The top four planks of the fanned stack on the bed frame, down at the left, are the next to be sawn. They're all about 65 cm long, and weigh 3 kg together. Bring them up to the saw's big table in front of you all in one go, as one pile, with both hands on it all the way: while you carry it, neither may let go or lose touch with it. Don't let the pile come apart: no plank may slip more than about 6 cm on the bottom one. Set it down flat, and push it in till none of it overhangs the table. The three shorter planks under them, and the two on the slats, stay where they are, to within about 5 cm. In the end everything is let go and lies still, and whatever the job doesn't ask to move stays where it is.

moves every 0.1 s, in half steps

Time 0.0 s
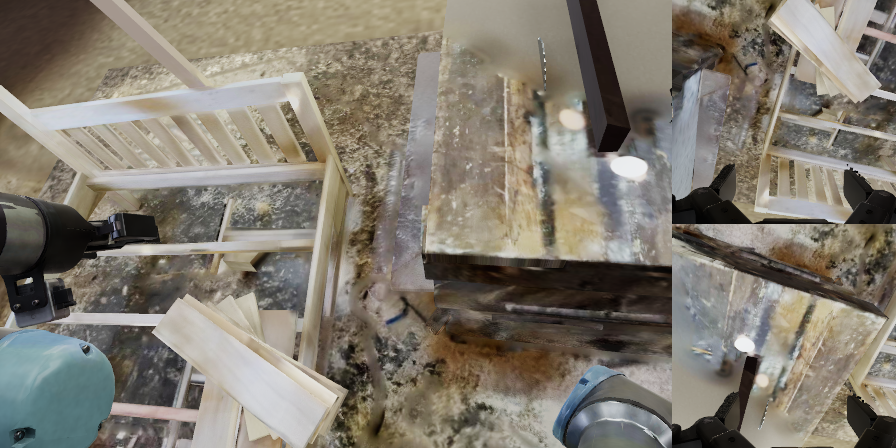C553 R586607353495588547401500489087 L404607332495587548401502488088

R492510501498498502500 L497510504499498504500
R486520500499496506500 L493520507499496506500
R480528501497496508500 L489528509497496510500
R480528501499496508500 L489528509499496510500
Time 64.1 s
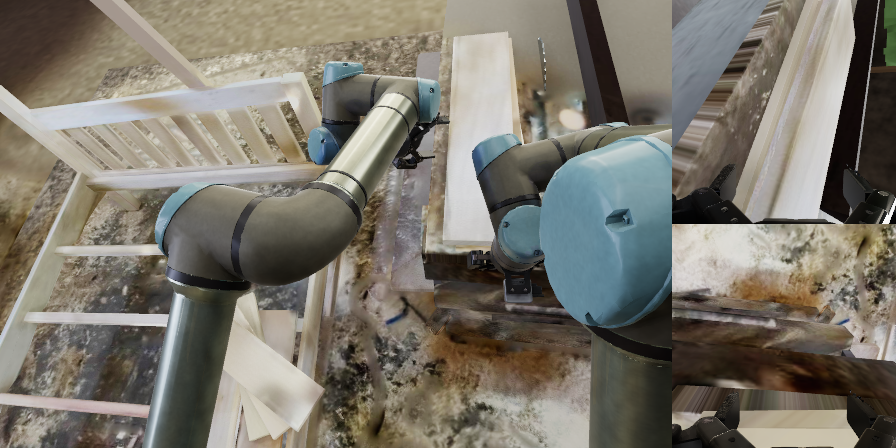C553 R539714366503594534400500509087 L519692440576550540545414523087

R505498538
R505500536
R505500538
R507498537
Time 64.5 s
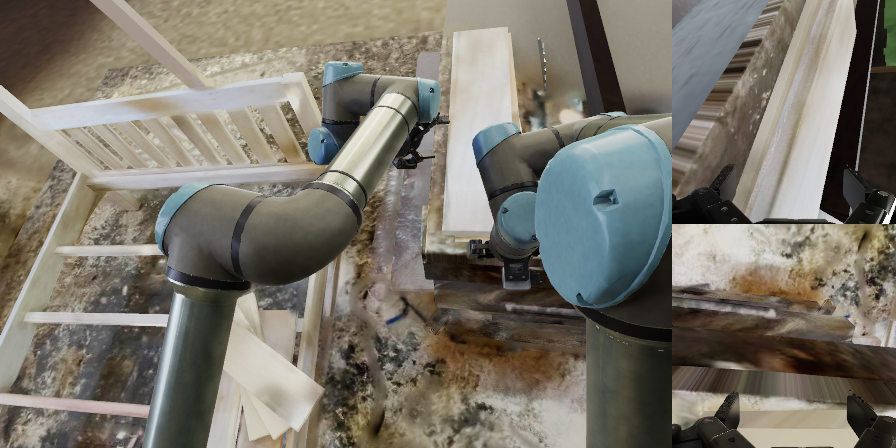C553 R539714372503594534400500509087 L519692440576550540545414523087

R507498537
R506498529
R503500524
R501496504
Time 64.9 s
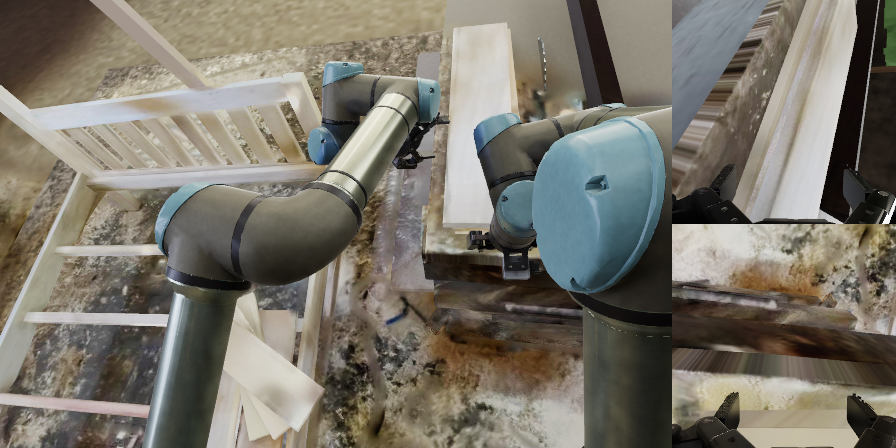C553 R540714376503594534400500509087 L519692440576550540545414523087

R499494490
R499482480
R499474480
R500468484
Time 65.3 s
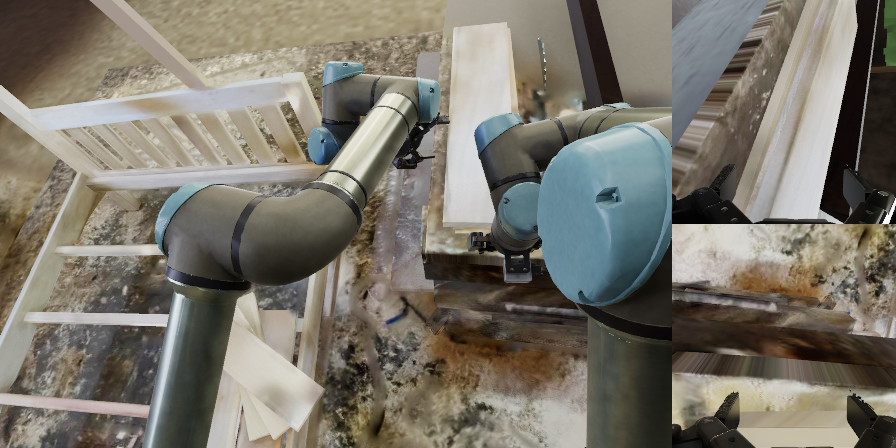C553 R540711373503594534400500509087 L519692440576550540545414523087

R498472484
R499482490
R499482494
R500480498
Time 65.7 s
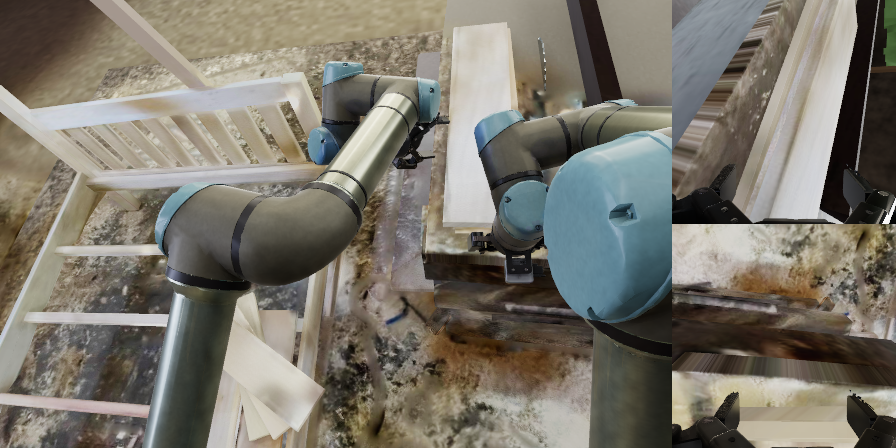C553 R540707371503594534400500509087 L519692440576550540545414523087

R500474498
R500476498
R500478498
R500480500
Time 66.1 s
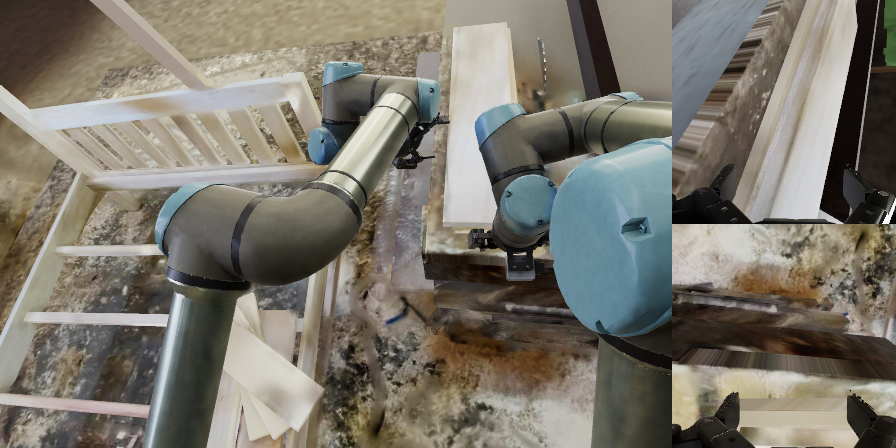C553 R540704370503594534400500509087 L519692440576550540545414523087

R500482500
R500484500
R500486500
R500486500
